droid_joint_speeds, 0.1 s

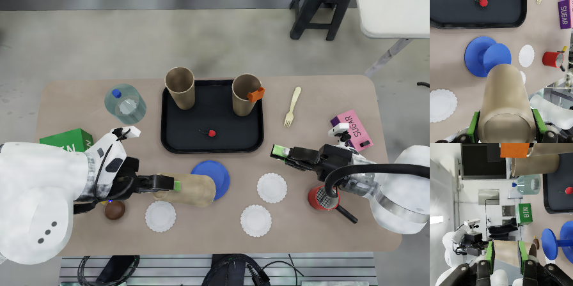R joints 54 -21 -49 -152 97 123 -52, 457 -167 222, 33 94 -8, -1 -8 -100, 36. L joints -25 -26 -1 -142 -42 125 -2, 370 103 232, -1 -60 -80, -1 -80 60, 69. Camera 314 -17 875, 25 1 -97, -1 -100 -1

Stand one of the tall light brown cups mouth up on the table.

[0.00, 0.00, 0.00, 0.00, 0.00, 0.00, 0.00, 0.58, -0.29, 0.51, 0.48, 0.18, -1.26, -0.05, 1.14, 0.67]
